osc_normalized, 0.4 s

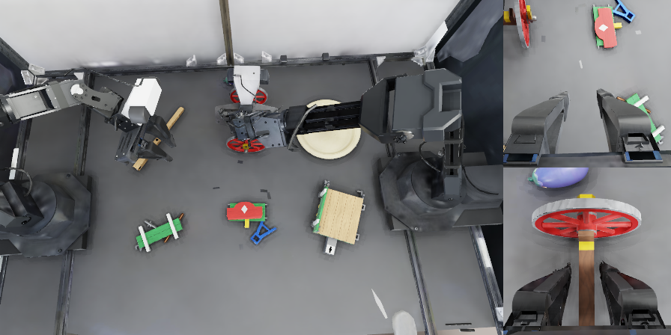R 238 -41 51, 59 -5 -81, -9 -100 0, 29. L 92 134 179, -26 -59 -77, -97 18 19, 29. Camera -162 -30 810, 31 -1 -95, -6 -100 -1

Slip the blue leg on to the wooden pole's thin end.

[-0.094, 0.031, 0.280, 0.033, -0.001, 0.051, 0.00, 0.003, 0.069, -0.059, -0.095, 0.048, 0.213, -0.23]
